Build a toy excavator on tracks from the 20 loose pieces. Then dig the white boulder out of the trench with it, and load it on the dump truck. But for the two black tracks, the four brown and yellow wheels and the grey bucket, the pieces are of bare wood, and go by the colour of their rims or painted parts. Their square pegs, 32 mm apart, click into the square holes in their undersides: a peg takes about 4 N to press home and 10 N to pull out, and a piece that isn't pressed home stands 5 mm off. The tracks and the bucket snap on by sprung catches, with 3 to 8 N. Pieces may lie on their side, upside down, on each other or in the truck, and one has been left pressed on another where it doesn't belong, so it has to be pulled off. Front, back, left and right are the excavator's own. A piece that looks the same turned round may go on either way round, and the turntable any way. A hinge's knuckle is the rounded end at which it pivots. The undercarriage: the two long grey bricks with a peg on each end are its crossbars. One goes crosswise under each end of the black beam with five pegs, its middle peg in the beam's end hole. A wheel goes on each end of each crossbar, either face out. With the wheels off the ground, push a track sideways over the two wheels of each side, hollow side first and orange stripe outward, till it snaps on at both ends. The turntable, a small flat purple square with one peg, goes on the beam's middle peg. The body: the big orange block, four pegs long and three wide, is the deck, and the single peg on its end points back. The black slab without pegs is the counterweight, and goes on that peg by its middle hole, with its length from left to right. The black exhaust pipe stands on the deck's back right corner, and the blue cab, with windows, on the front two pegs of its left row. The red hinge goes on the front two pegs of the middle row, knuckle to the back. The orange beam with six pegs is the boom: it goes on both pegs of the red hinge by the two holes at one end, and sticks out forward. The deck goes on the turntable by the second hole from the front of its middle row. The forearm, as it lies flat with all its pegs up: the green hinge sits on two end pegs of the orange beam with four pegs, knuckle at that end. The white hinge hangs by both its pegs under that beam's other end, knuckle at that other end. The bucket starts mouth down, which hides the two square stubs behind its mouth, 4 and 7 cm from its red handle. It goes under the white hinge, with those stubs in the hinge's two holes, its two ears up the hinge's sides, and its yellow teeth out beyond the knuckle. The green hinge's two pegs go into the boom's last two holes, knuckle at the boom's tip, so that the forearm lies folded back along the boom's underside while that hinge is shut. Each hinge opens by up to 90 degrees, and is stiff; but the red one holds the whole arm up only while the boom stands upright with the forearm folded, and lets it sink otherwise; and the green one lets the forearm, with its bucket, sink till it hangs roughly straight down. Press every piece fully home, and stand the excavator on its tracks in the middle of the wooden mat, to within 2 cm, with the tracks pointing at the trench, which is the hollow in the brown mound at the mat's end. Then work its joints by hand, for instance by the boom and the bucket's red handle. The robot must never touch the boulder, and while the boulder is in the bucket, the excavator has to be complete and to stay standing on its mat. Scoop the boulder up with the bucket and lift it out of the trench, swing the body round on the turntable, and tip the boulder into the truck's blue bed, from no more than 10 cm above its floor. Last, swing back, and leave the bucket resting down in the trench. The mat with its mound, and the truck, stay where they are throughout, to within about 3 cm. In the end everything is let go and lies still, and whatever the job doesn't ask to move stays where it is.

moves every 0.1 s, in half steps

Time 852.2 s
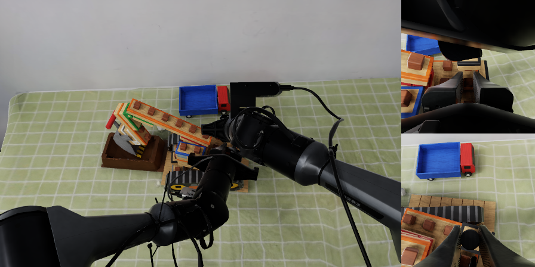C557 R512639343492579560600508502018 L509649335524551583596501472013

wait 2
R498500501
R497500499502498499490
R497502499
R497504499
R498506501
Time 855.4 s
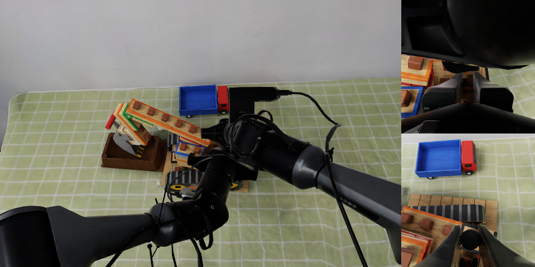C557 R511642343492579561600508503018 L509649335524550583596501472013

R504504498 L502490504
R503504496 L501490502
R501504497 L501492502
R502504499 L501492502
L501492502
L501492502
L501492502
L501494502
L501494502
L501494502
L501494502
L501494502
L501496502
L501496502
L501496502
L501496502
L501496502
L503496501
L501496502
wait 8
L504500498
R499502498499498498490 L505502496
R500496500502496499490 L505506496500500500490
R500490500 L504510494497500499490
R500488500 L504512494
R500488500 L504512494
R500488500 L504512494
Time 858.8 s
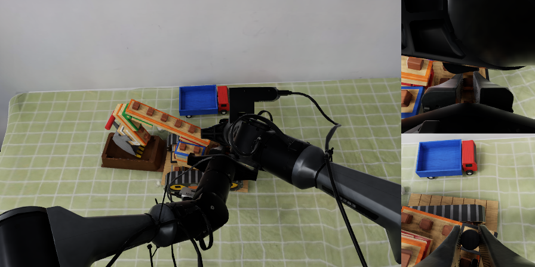C557 R511642343492579561600508503018 L509649335523550583596502472013

R500488500 L504512494
R500488500 L502510495
R500488500 L502510495
R501490502 L503510496
R501488502 L503510496
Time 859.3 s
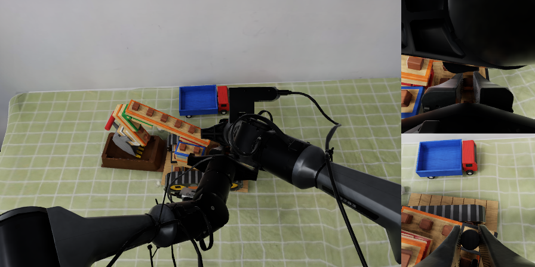C557 R511642343492579561600508504018 L509649335523550584596501473013

R501488502 L503510496
R500488500 L503508496
R501488502 L503508496
R501490502 L501508497
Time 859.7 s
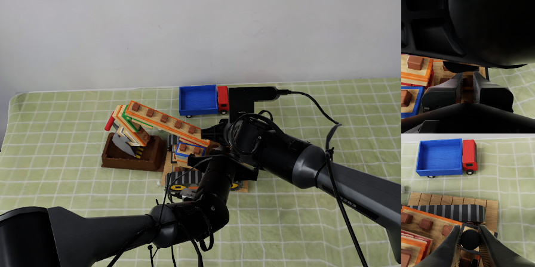C557 R511642343491579561600508504018 L509649335523550584596501473013

R502490504 L503508501
R501492506 L504506503
R500492513503494501490 L505506511496496502490
R501492522503490501490 L507508519497492504490
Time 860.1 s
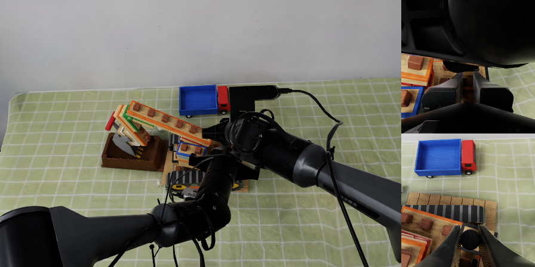C557 R512642344492579560600506505018 L510649336523549584596500474013

R496492529501484502490 L506508526497486504490
R493494532502480504490 L501510530497484504490
R490494536502480504490 L497510532495482504490
R489494538504480505490 L496512533495482504490
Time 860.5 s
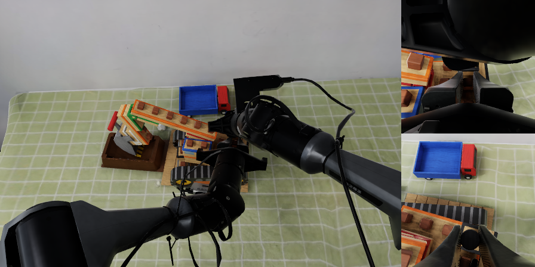C557 R514642348488580558599506512018 L513649340517549586598500481013

R487494539504480505490 L494512534495480504490
R486496537504480505490 L494512534495480504490
R486496537504480503490 L496512533495480504490
R487496535504482503490 L496514529495482503490
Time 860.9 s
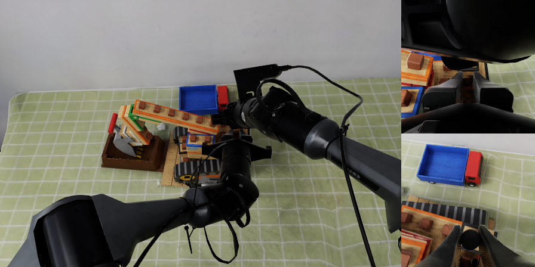C557 R514642354482580557597506522018 L514649346508548587600500491013

R486496526504486503490 L493514523493488503490
R487496524503488505490 L493514519493490503490
R488496521503490505490 L495514518495490503490
R489496523504488503490 L495512518495490503490
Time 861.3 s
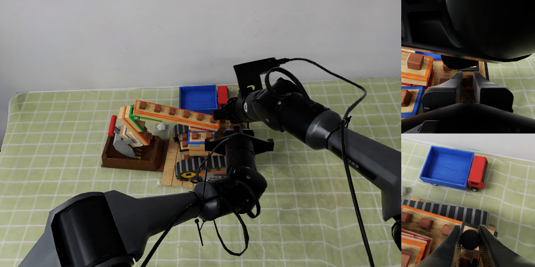C557 R514642357478580555596507529018 L514649349502548588600501497013

R490496520504490503490 L496514515494492501490
R490496516504494503490 L496514511494496501490
R491496509 L496514506494498501490
R490496502504502503490 L495514498494502501490
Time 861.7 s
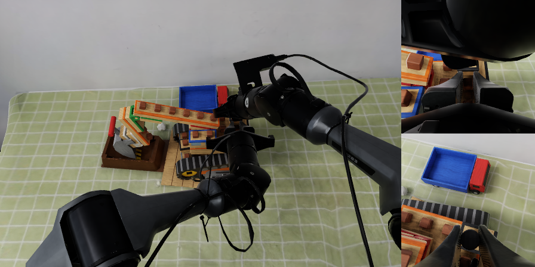C557 R514642358476580555595507531018 L514649350499548588600501500013

R490496498 L494514492494506501490
R489496496 L494514492492506502490
R490496498 L495514494492504502490
R494496501 L498514496494504501490
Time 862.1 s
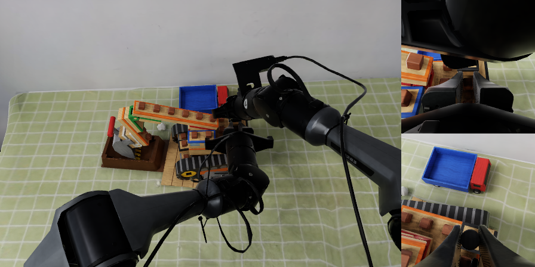C557 R513642358476580555595508530018 L514649350499548588600502500013

R494496501 L498512496494504501490
R494494501 L498512496494504501490
R494494501 L498514496494504501490
R494496501 L498512496494504501490
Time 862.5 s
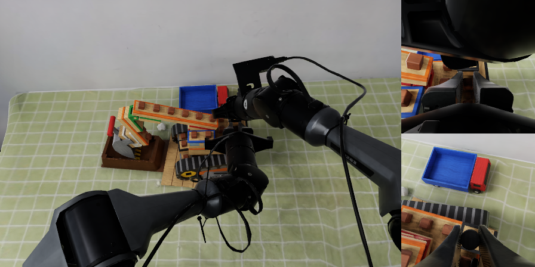C557 R513642358476580555595508529018 L514649350500549587600502499013

R494494501 L499510498
R494494501 L501510497
R496494502 L501510497
R496494502 L501508497
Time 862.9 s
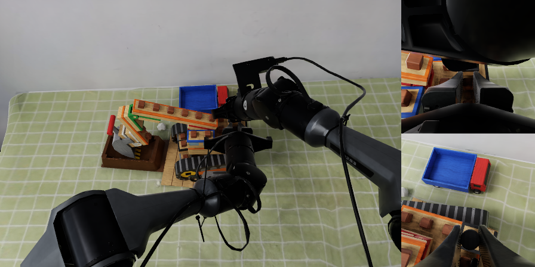C557 R513642358476580555595508529018 L513649350501549587600502498013

R496496502 L501508497
R496494502 L501508497
R496496502 L501506497
R496496502 L501506497
R496496502 L501506497
R498496501 L502506499
R498496501 L502506499
R498496501 L501506497
R498496501 L502504499
R498496501 L502504499
R498496501 L502504499
R498496501 L502504499
L502504499
hold
R498494501 L502500499
R498490501 L502496499
R498488501 L500494500
R498486501 L500492500
R499486494500506500490 L500492491500504500490
R500488485500510500490 L501492484500508500490
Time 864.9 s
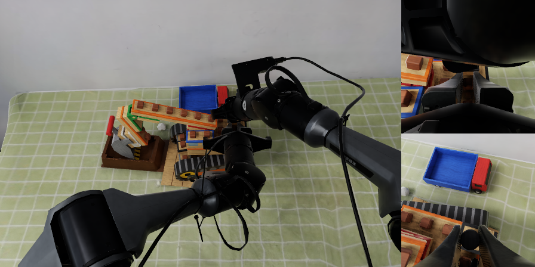C557 R513642357476580555595508529018 L513649349501551586600502498013

R501488479500514500490 L499494478500512500490
R504488476501516502490 L500494476502514499490
R508488483501512502490 L503494483503510501490
R508488485501512502490 L504494485504510500490
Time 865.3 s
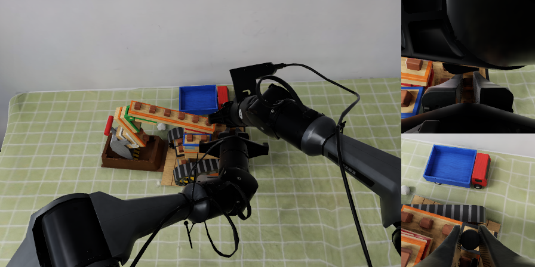C557 R512642354479580556597508525018 L512649346505551586600501493013

R508488485501512502490 L504494485504510500490
R508488485501512502490 L504494485504510500490
R509488491501510502490 L507494490503508501490
R509488496501508502490 L506494495
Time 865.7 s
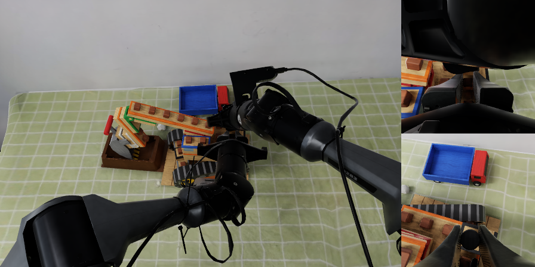C557 R512642352481580557597508522018 L511649344508551586599501490013

R509492500 L507498501503502501490
R508496503501504502490 L506502504
R509498505 L507502506
R509498505 L507504506503500501490
R509498505 L507502506
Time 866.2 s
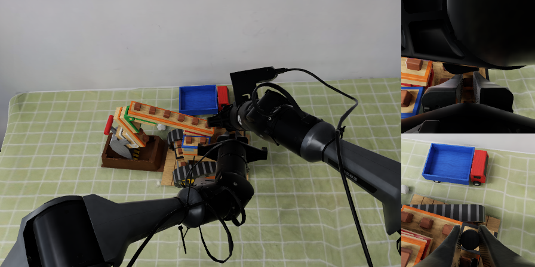C557 R512642352481580557597507522018 L512649344508551585599501490013

R509498505 L507502506
R507496506 L506502504
R507496506 L506500504
R509496505 L506502504
R506496504 L504502505
R505498502 L504502503
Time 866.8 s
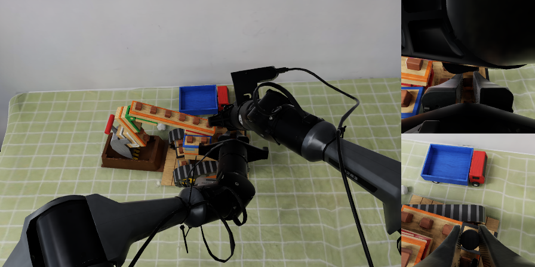C557 R513642353481580558597507522018 L512649344508551586599501489013

R504498503
hold
hold
hold
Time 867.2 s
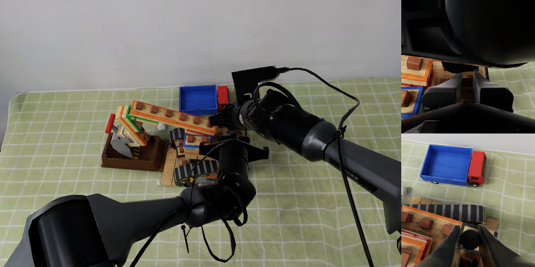C557 R513642353481579558597507521018 L512649345508550586599502489013

hold
R500498500500500500520 L500500500499500498514
R500498500500500500520 L500500500499500498511
R500498500500500500513 L500500500499498498507
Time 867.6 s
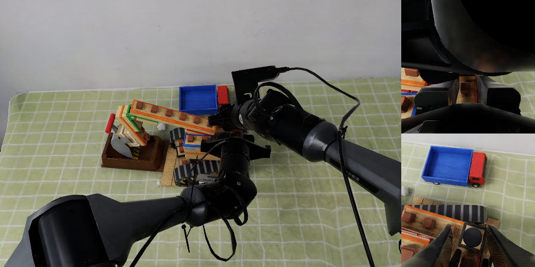C557 R513641353481579558597508521035 L514647346510548587599503487024

L493512494496496497500
R504504503 L490514493495494498500
R503504501 L490514493495496498500
R504500498 L491512491495496498500
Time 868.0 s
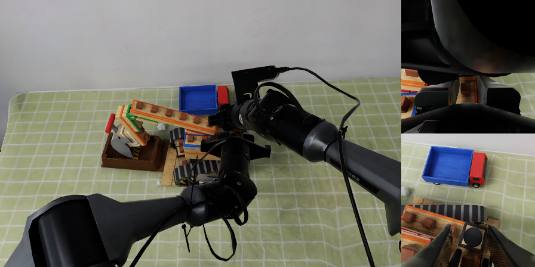C557 R512641352481579558597508521036 L513648345509548587599503488024

R505496496 L491506486
R506488489 L495496480
R508480483 L497488475
R511476477 L496482469
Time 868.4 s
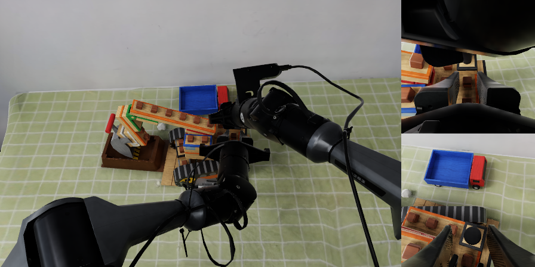C557 R513638352480578559597509521036 L513647343509549586599502489024

R511476473 L495480465
R510476478 L496486473
R508474483496500495500 L497494484
R507474490 L497498493
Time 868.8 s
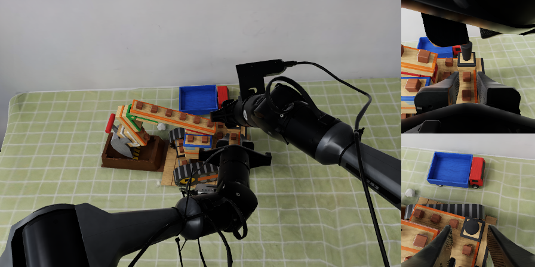C557 R514633350481578559597509521036 L512645339509549587599501489024

R506472493 L498500496
R504482494 L496484495
R504494494 L493468494498498501500
R504500494 L480470490490490498500
